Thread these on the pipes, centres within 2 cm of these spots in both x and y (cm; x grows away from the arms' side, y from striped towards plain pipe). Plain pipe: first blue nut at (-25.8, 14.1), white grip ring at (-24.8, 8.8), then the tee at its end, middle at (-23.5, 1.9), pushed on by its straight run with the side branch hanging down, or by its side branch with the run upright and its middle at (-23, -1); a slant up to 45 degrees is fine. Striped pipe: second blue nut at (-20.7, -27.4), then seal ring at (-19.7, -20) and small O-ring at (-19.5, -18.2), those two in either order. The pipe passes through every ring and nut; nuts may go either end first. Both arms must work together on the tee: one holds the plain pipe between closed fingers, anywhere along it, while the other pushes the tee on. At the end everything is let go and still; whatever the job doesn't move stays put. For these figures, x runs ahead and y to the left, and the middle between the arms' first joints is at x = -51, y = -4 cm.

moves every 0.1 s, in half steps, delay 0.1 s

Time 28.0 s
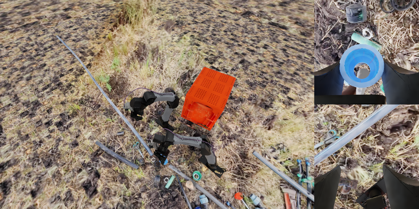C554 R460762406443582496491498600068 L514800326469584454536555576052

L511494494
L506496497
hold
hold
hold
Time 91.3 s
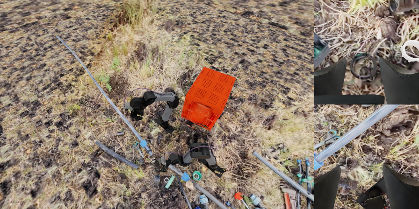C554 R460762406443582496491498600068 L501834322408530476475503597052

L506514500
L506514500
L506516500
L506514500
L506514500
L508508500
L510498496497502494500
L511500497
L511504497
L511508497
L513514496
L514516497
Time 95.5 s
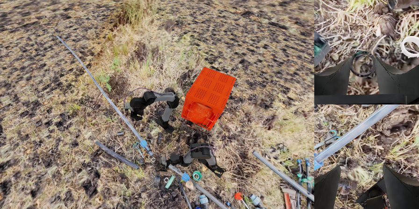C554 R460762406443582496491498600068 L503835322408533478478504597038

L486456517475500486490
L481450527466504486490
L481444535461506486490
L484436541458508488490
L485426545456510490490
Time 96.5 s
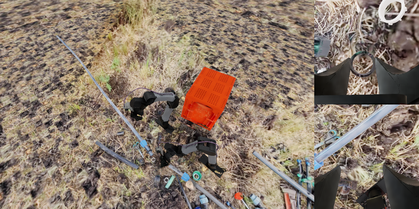C554 R460762406443582496491498600068 L510833330427558464507559581038

L443364516463506508490
L440362514465508510490
L445366512465508507490
L449370511463510505490
L449374511462510504490
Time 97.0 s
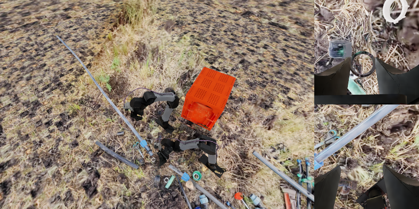C554 R460762406443582496491498600068 L508823329432559456525575561038

L450378509462510501490
L455382508462510501490
L455382511465508504490
L456384512467508504490
L456392518474506508490
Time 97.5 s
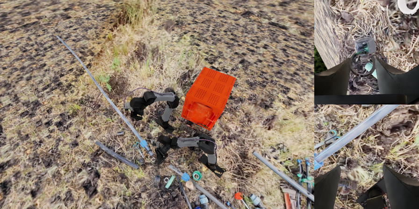C554 R460762406443582496491498600068 L505814328438558447545581537038

L455398522479504513490
L454408528489502520490
L457418531496500524490
L463422531500498525490
L464424532504496527490
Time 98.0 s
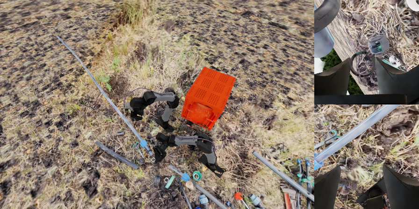C554 R460762406443582496491498600068 L502811329440557444553581525038

L467426529505496528490
L469426525507496530490
L472428522507494530490
L472428520507494530490
L473428521507494530490
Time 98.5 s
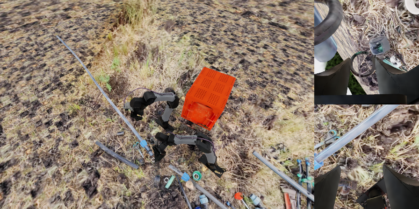C554 R460762406443582496491498600068 L501811331440557443553581525038

L473428521507494530490
L477436517507496527490
L487454510505496520490
L494468503504498513490
L497472500503498509490
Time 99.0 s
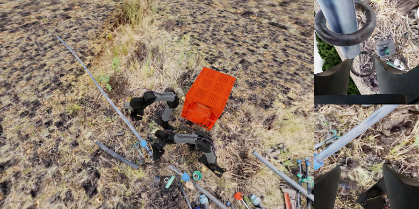C554 R460762406443582496491498600068 L497805333436551443544585527038

L499476501503500506490
L499480501
L500488500
hold
L501504501
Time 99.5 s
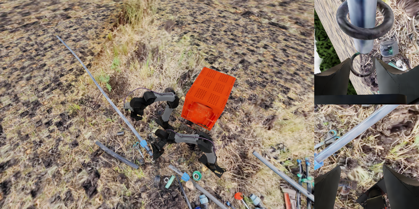C554 R460762406443582496491498600068 L497801333434550443541587528038

L501504501
L501504501
L500504500
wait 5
L496506504
L494508508
L490508513501502499490
L489514514
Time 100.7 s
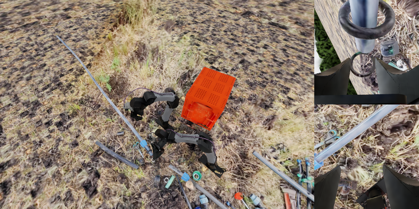C554 R460762406443582496491498600068 L497800334434550444541587528038

L479522518
L472532520
L474540517
L480542517500500494490
L484538518
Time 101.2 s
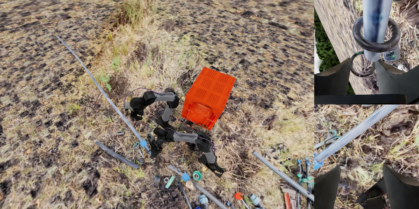C554 R460762406443582496491498600068 L492800336433549444540587528038

L486532517
L484530521
L481530524
L480530525
L481528530
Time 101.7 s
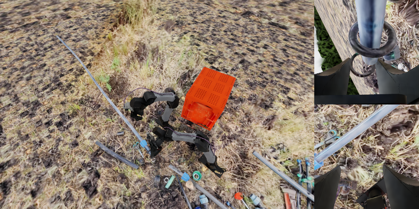C554 R460762406443582496491498600068 L492800337435549442542587526038

L481524532506502500490
L480524531507504501490
L481524530508504503490
L483524528508504503490
L483524528508504503490
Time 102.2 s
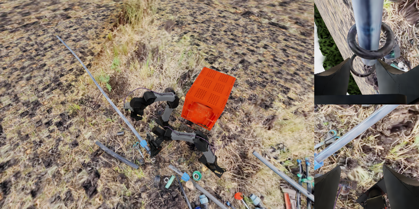C554 R460762406443582496491498600068 L492800337436549441542587526038

L483524528508506503490
L481524527508506503490
L484522524507506501490
L499518507
L503512497
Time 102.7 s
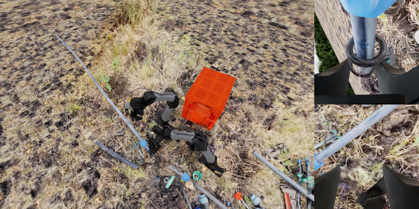C554 R460762406443582496491498600068 L489802343433551446542586529038

L504508487497496497490
L504504484497496497490
L504502484
L504500487
L504500490
L504500490
L504500490
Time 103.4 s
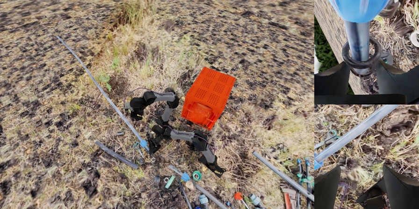C554 R460762406443582496491498600068 L489803343433551446542586529038

L503500492
L501500493
L501500493
L500500494
L500500494
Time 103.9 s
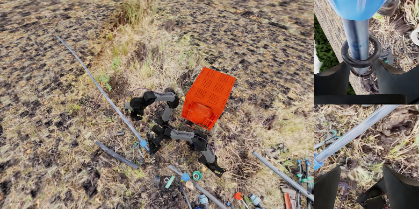C554 R460762406443582496491498600068 L490803342434551445543586529038

hold
hold
hold
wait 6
L504498504499498501490
L507494507
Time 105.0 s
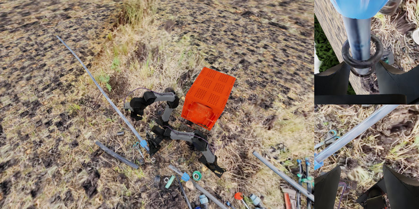C554 R460762406443582496491498600068 L490803341434551445542586529038

L508494509
L504494510
L500494514
L496494518503504503490
L491492523506510506490
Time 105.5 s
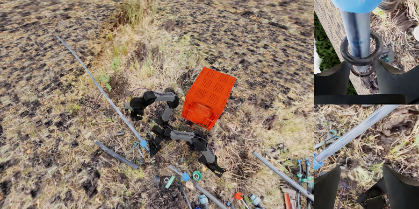C554 R460762406443582496491498600068 L491803341435551443542586529038

L488492525507514507490
L490498527507520504490
L494498528507524501490
L491494531510526502490
L490496535513528499490
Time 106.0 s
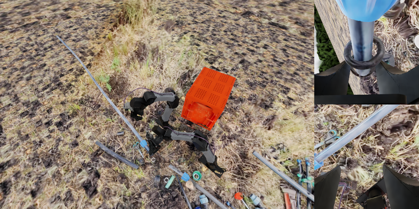C554 R460762406443582496491498600068 L489803342430546446537589528038

L490496535513526499490
L490496535514524497490
L490496535514522497490
L488496534514520497490
L488496534514520497490
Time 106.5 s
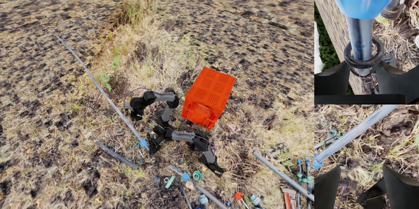C554 R460762406443582496491498600068 L489803342429546448538589526038

L488496534514520497490
L490496532514520500490
L490496532513518499490
L490496532511516500490
L488496531511514500490
L488496531511514500490
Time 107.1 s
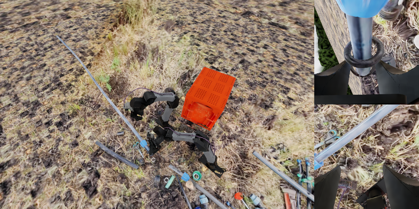C554 R460762406443582496491498600068 L489803342428548450540588527038

L488496531511514500490
L490496530511514500490
L488496531511514500490
L488496531511514500490
L488496531511514500490
L490496530511514500490
L494498523507508499490
L498498516506504497490
L501498510504500496490
L501498504503494497490
L503498500501492499490
L503496497500484500490
L506496492493478499490
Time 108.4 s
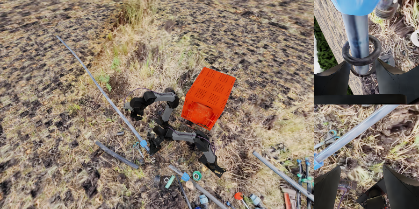C554 R460762406443582496491498600068 L490803343430552451545585527038

L503496494494478503490
L504502493491480503490
L504504493493484504490
L501502493491486506490
L501502493490488504490
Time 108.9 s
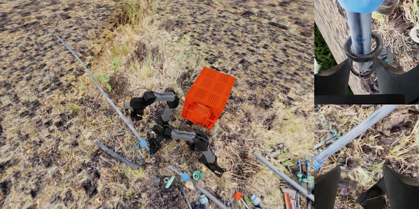C554 R460762406443582496491498600068 L491802343433553448544584530038

L501502493490488504490
L501502493490488504490
L501502493491490503490
L501500493494492503490
L501498493
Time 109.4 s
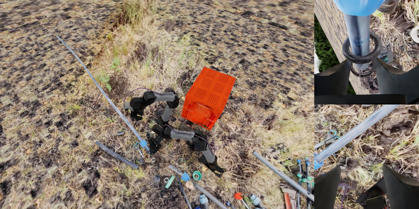C554 R460762406443582496491498600068 L491802342435550443542586529038

L500498497
L499498499
hold
hold
hold
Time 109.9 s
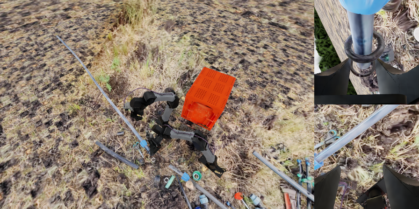C554 R460762406443582496491498600068 L491802342435549442540587529038

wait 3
L497502503
L494502506
L493502510
L491502511501504499490
L491500514504508501490
L490500518506512503490
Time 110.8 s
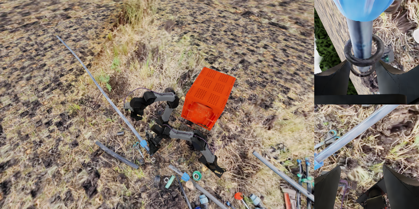C554 R460762406443582496491498600068 L490802343435549442541587529038

L490502518507518504490
L497504517507522501490
L503504514507524499490
L500504517511528497490
L501502513511524497490
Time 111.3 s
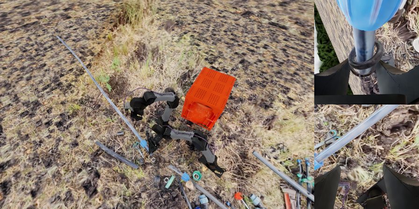C554 R460762406443582496491498600068 L487802345428546448537589528038

L504502510509518494490
L507502507506514494490
L507502507507512496490
L508502506507510496490
L508500506507510496490
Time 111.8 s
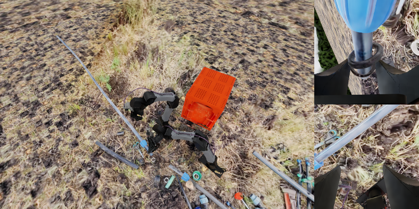C554 R460762406443582496491498600068 L487802346426548452539588527038

L507502504506508497490
L504502501
hold
hold
hold
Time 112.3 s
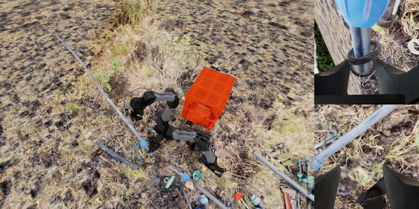C554 R460762406443582496491498600068 L488802347425550456541587528038

hold
L500502497500498500523
L501502499500498500523
L501502499500498500520
L500496494
L500494494
